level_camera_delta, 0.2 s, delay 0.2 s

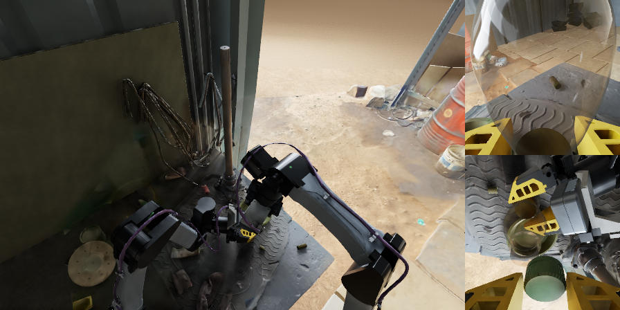R 81 620 374, -18 96 21, -88 -25 41, 27. L 81 761 380, 99 12 -2, -3 8 -100, 40. Camera 867, 1 73 69, 100 -2 0

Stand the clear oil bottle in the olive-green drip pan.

R507512495492501494473 L500500500500500500479
